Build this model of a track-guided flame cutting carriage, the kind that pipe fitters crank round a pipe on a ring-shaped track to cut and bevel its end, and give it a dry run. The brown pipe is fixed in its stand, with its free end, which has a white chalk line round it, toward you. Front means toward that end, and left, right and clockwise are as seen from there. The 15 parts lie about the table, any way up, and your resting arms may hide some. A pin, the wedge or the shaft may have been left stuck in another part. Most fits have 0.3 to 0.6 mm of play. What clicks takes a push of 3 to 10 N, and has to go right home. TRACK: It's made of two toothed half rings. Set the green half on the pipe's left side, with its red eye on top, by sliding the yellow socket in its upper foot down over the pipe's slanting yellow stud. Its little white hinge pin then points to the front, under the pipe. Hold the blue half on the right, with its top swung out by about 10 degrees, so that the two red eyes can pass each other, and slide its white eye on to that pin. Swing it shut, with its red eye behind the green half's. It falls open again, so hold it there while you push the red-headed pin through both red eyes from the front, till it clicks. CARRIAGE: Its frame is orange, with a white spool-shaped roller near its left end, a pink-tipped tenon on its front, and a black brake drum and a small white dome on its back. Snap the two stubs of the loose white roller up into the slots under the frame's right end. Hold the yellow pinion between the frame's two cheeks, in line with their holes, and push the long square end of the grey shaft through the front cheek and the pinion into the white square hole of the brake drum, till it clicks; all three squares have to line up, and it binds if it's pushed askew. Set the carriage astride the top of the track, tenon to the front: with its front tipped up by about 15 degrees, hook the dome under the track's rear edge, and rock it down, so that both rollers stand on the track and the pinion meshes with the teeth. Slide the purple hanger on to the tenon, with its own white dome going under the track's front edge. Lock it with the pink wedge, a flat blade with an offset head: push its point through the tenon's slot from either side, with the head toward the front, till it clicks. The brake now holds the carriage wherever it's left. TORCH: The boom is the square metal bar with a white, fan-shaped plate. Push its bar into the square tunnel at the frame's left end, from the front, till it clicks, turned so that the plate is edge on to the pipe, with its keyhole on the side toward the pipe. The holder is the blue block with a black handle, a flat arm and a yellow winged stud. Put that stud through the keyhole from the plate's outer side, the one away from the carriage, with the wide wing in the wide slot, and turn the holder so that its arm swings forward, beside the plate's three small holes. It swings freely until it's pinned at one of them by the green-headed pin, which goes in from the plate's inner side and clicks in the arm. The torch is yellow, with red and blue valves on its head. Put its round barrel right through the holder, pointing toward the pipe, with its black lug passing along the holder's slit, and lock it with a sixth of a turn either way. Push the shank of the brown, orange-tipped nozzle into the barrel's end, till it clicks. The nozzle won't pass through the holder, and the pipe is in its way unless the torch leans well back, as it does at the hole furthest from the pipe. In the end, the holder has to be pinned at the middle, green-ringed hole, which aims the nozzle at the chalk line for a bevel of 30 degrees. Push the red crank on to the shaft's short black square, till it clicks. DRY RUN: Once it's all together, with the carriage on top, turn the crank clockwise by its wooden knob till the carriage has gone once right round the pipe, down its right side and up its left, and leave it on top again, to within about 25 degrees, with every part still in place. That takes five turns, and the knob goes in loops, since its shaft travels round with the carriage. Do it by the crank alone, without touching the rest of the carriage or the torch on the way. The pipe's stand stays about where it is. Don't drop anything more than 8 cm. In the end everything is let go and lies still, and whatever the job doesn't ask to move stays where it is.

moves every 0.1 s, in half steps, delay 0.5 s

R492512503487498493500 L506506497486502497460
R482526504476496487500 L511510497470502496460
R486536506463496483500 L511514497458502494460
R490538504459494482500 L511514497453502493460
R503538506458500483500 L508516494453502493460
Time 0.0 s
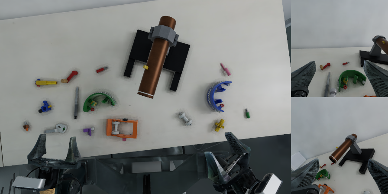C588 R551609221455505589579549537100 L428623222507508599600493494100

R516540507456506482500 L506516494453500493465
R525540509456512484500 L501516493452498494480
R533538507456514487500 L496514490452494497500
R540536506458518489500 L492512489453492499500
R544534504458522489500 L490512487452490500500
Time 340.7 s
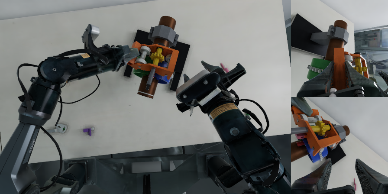C588 R533602272483565574574459554050 L493617285574556538559419504020

L499502499
L497502494
L496504493
L494502492
L496498490
L496498490
L497500489
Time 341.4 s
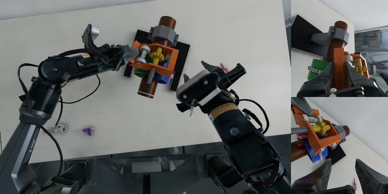C588 R533602272483565574574459554050 L493617286573556539559419504020

L497498489
L497498486501502501490
L496500484504502501490
L496500482506504500490
L497502480506504500490
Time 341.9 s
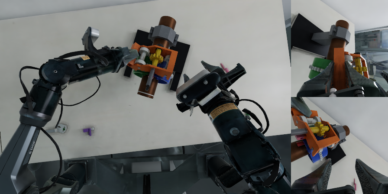C588 R533602272483565574574459554050 L492618285573556539559419505020

L499502482
L500500486
L501500487
L501500487
L501500487
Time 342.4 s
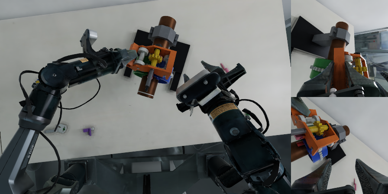C588 R533602272483565574574459554050 L491618284573554543559419503020

L501500487
L503500489
L501500490
L503502492
L503502492
L503502492
L503502492
L503502492
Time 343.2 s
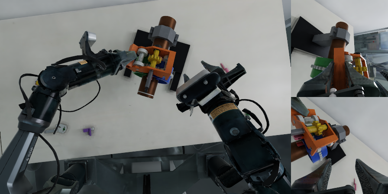C588 R533602272483565574574459554050 L491618284573553544558419502020

L503502494
L504502493
L506502494
L504502496
L504502496
L504502496
L504502496
L503502497
L504502499
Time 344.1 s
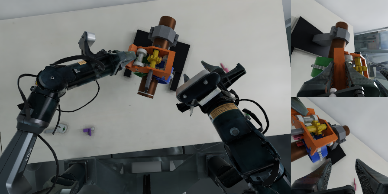C588 R533602272483565574574459554050 L491618283573553543558419502020

L504502499
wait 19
L499498504497500500490
L501496507
L501496510494498500490
L500496511493498501490
L500494511494496500490
L500494514496496499490
L500494514496494499490
L500494517497494497490
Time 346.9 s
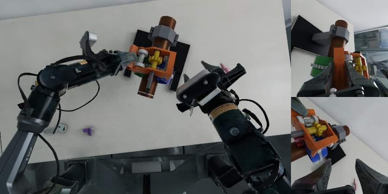C588 R533602272483565574574459554050 L491617283573554541559419501020

L499494518496492496490
L500494520497492494490
L500494523497492494490
L500496525497490494490
L497496525496490496490
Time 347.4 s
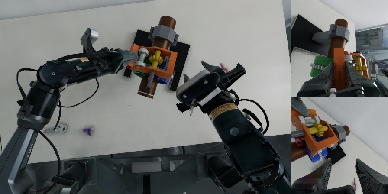C588 R533602272483565574574459554050 L492617283573556539561421501020

L491498525497488497490
L489500525497486497490
L487502527497484497490
L486502528497484497490
L487500527499486496490
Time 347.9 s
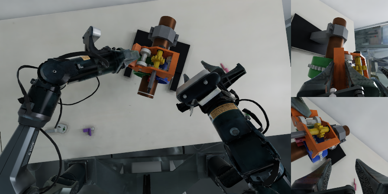C588 R533602272483565574574459554050 L494616283574556537560420499020

L487500524501490499490
L489500520501492499490
L490498516501492499490
L491492514501494499490
L493492513501494499490
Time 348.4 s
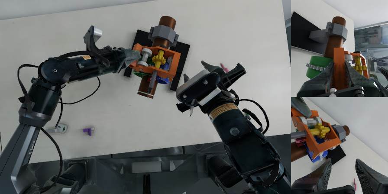C588 R533602272483565574574459554050 L494616283575556536560420501020

L494494511
L496494510
L496494510
L496494510
L497494508
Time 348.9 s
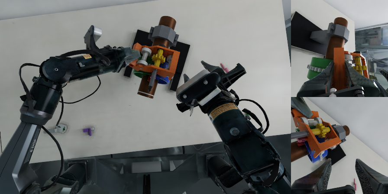C588 R533602272483565574574459554050 L494617284574557536560420503020

L497494508
L496496507
L496496507
L496496507
L496496507
L497496506
L497496506
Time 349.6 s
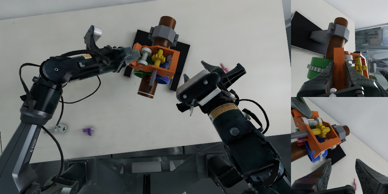C588 R533602272483565574574459554050 L494617284574557536560420503020

L497496506
L497496506
L497496506
L497496506
L497496506
L497496506500502500490
L496496504497508500490
L496496504497506500490
L492500503
L501504482496510501490
L513506465494516503490
L517506460494518503490
L517504460494518503490
L516504462494516500490
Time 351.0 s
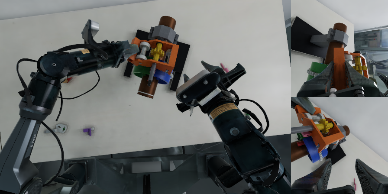C588 R533602272483565574574459554050 L493616288574556538559419504020

L513502467496514501490
L510502470496514501490
L511504472496512501490
L509506480496510501490
hold
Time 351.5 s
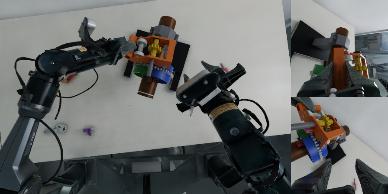C588 R533602272483565574574459554050 L491616290572556541559419506020

L496498510501494499490
L496498510501494499490
L496498510501494499490
L497496508
L497496506
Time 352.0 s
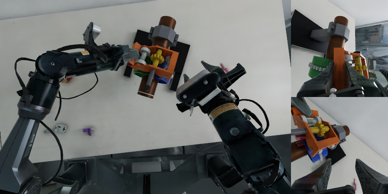C588 R533602272483565574574459554050 L493617284575558532560420503020

hold
hold
hold
hold
hold
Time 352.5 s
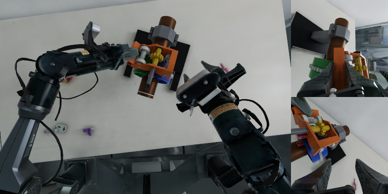C588 R533602272483565574574459554050 L493617285575557534560420503020

L503498500
L503498500500502497490
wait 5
L499502499
L499504496
L499506496
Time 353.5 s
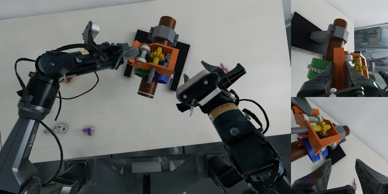C588 R533602272483565574574459554050 L493616286575556534559419504020

L497508494
L496508493
L494506492
L496504490
L497504489
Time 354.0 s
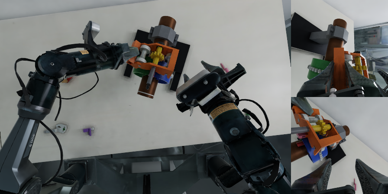C588 R533602272483565574574459554050 L493616286576556534559419503020

L496504490
L497504489
L497504489503500500490
L497504486
L497504483504502499490
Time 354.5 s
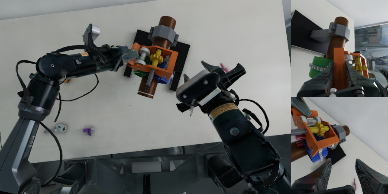C588 R533602272483565574574459554050 L492618284576556534559419503020

L499506482
L499504484
L501504484
L501504484501506501490
L503504486501506501490
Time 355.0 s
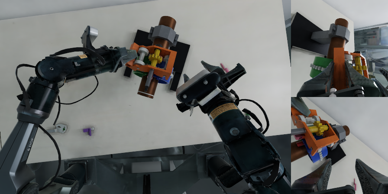C588 R533602272483565574574459554050 L491618284575555536558419502020

L503504486500506503490
L501504484500506503490
L503504486
L501504487
L503504489
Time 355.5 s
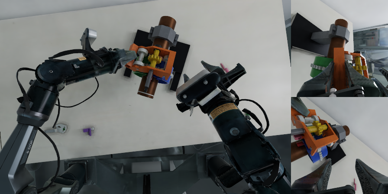C588 R533602272483565574574459554050 L491618284576553538557418502020

L501502490
L503504489
L503504492
L503504492
L504502490
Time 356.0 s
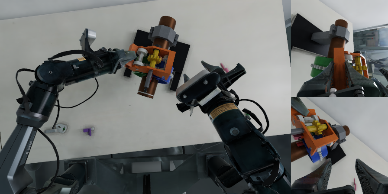C588 R533602272483565574574459554050 L491618284576553539557418501020

L506504492
L504504493
L504502493
L504502493
L504502493
L504502496
L504502496
L504502496
L503502497
L503502497
L504502499
L504502499
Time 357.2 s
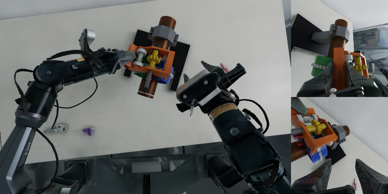C588 R533602272483565574574459554050 L490618283576553538557418501020

hold
hold
hold
hold
hold
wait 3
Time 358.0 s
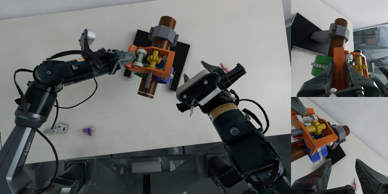C588 R533602272483565574574459554050 L490618283576553537557418501020

hold
L497502503
L497500503
hold
hold
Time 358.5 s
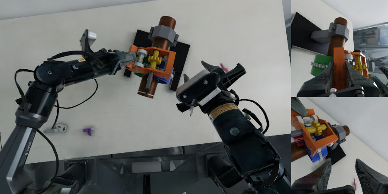C588 R533602272483565574574459554050 L491618283576553537557418500020

L499498504499498501490
L500496508496498501490
L500494511494498503490
L501494513493498501490
L501494513494498500490
L500494514497496497490
L500494517497496497490
L500494517499494496490
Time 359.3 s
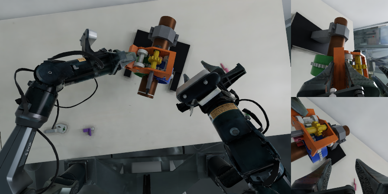C588 R533602272483565574574459554050 L491617283576554536558419500020

L500492520499494496490
L500492523499492496490
L500492525499492496490
L500492525499490496490
L500492525497490494490
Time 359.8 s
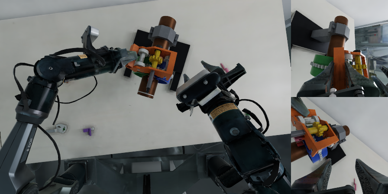C588 R533602272483565574574459554050 L492617283575556534560420501020

L499494524497488494490
L496494524497488494490
L496494524499488496490
L496494524499488496490
L494496523499488496490
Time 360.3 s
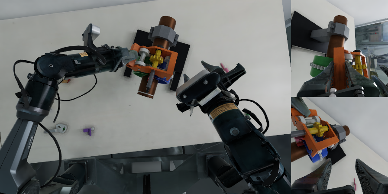C588 R533602272483565574574459554050 L492617284576557532560420499020

L491496523500488497490
L491496520503490497490
L493492516503492497490
L494492514504494499490
L493492513503494497490
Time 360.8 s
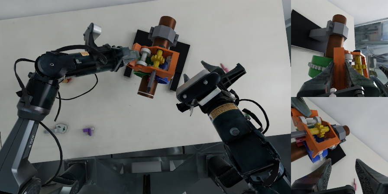C588 R533602272483565574574459554050 L493617284576557531560420500020

L494492511503494497490
L494492511
L496494510
L497494508
L497494508
L496496507
L496496507
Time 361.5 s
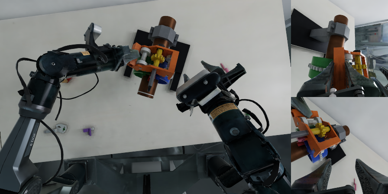C588 R533602272483565574574459554050 L493618284576557531559420502020

L496496507
L497496506
L497496506
L497496506
L497496506
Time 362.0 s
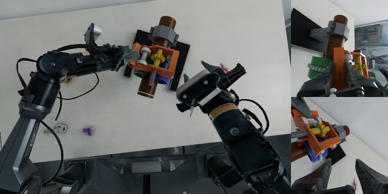C588 R533602272483565574574459554050 L493617284576556531559419503020

L497496506
L497498506
L497496506
L497496506
L497496506499504501490
L496496504496510501490
L496496504496508501490
L493498504
L492498503
L490498504
L490498504
L490498504
L493500499
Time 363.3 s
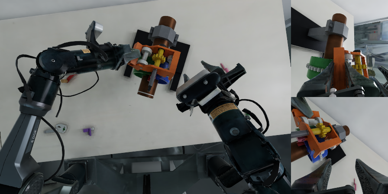C588 R533602272483565574574459554050 L494617284577557528559419502020

L506508480496508501490
L511510475496512501490
L513508476496510501490
L511508480496508501490
L509508486499506501490
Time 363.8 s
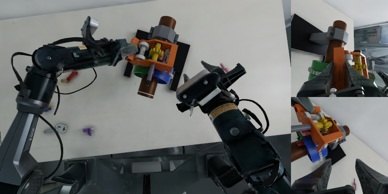C588 R533602272483565574574459554050 L491616288576556533558419503020

L504504493
L500504497
hold
hold
hold
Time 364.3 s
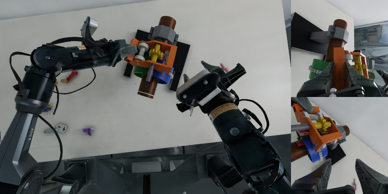C588 R533602272483565574574459554050 L492616287577557531559419503020

hold
hold
L501498499497500500490
L504498496494500500490
L504498496
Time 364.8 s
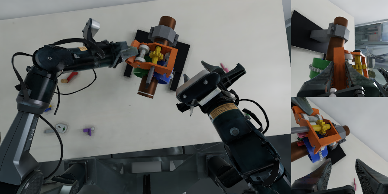C588 R533602272483565574574459554050 L492617286577557529559419502020

L504496499
L504496501
L503494503
L503494503
L503494503
L504496501
hold
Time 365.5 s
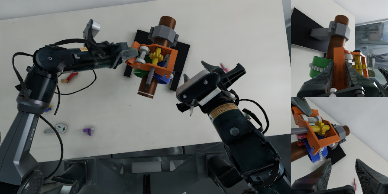C588 R533602272483565574574459554050 L492617285577558528559420504020

hold
hold
hold
hold
L497500497
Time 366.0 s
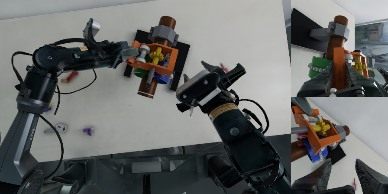C588 R533602272483565574574459554050 L493617285577558528559419504020

L497502494
L496502493
L494502489
L494500489
L494498489
L494498489
L494500489
L496500487
L496500484503502497490
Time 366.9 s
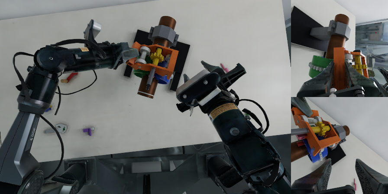C588 R533602272483565574574459554050 L493617285577558527559420505020

L496502482504502496490
L496502482506502497490
L497502483504504499490
L499500484504506499490
L499500484501506499490
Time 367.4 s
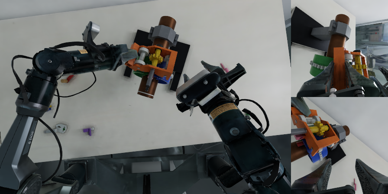C588 R533602272483565574574459554050 L492617284576558529560420505020

L499500484
L500500483
L501500484
L503500486500506500490
L504500487500506500490
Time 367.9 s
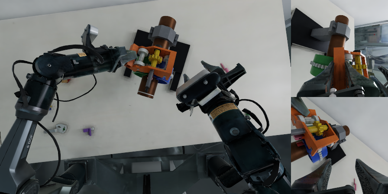C588 R533602272483565574574459554050 L491618283577556532558419503020

L504500487499506501490
L504502487
L506502489
L506500489
L504500490
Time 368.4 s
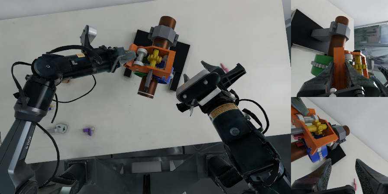C588 R533602272483565574574459554050 L491617283577555532558418503020

L504500490
L504502493
L504502496
L504502496
L504502496
L503502497
L503502497
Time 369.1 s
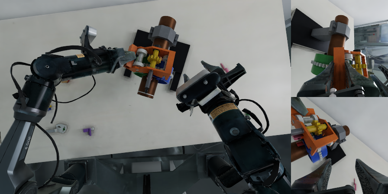C588 R533602272483565574574459554050 L491617283577556532558419502020

L504500499
hold
hold
hold
hold
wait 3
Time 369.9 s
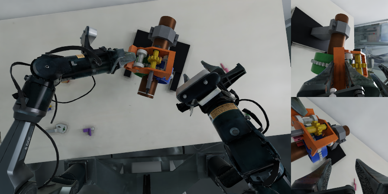C588 R533602272483565574574459554050 L491617282577556531558418503020

L499500504
L499500504
L499500504
L499500507
L500498508497498500490
L501498513
L503498514493498501490
L501498516494496500490
L499498516496494499490
L496500521499492499490
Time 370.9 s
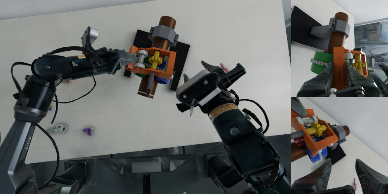C588 R533602272483565574574459554050 L491617281577556530558419502020

L494502525499490499490
L494502528499490499490
L494502531497488497490
L496502533497488497490
L496502535497486497490
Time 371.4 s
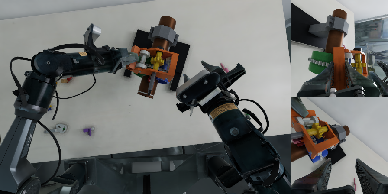C588 R533602272483565574574459554050 L493616281578558526559419501020

L496504535499486496490
L494504534499484496490
L494504534499484496490
L494504534499484496490
L494504534499484496490
